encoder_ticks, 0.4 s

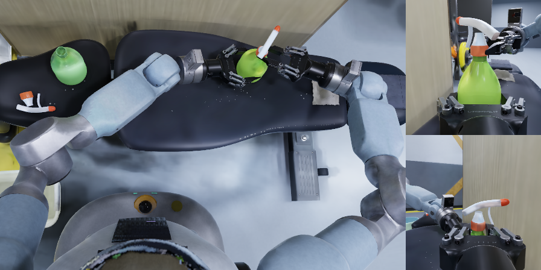R joints -20 32 -25 49 72 26 -80, 531 -320 140, 36 93 -9, 93 -36 1, 30. L joints 13 -91 37 -48 -35 -6 30, 534 -328 50, 20 -96 -21, -98 -20 0, 80. Camera 140 0 986, 19 -17 -97, -3 -99 16
1821,2415,1765,2602,2872,2348,1133,30,2199,1015,2474,1502,1648,1980,2389,80

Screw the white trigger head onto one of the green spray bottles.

1817,2434,1762,2571,2874,2362,1124,0,2186,1021,2504,1502,1616,1972,2377,39
